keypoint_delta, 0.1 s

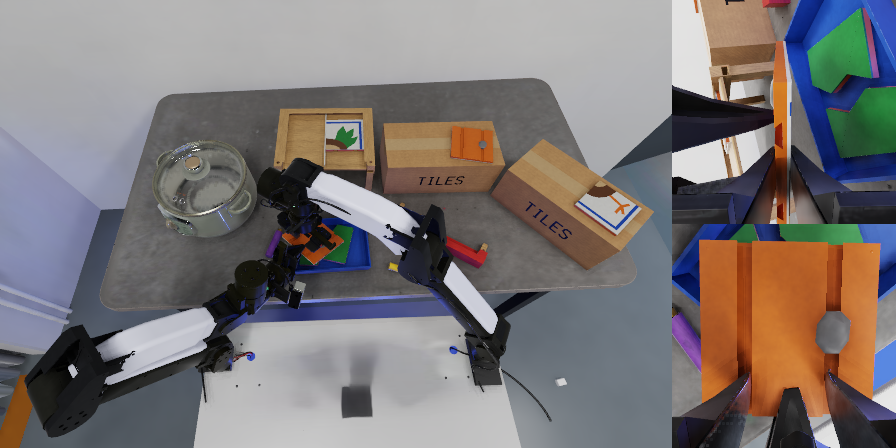R -90 744 351, -6 100 -6, 74 0 -67, 45. L -100 751 338, 53 35 77, -24 94 -26, 8. Camera 862, -2 88 47, 100 2 0

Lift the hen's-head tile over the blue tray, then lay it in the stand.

R500500500533500470467500530 L499501500502494502498509498
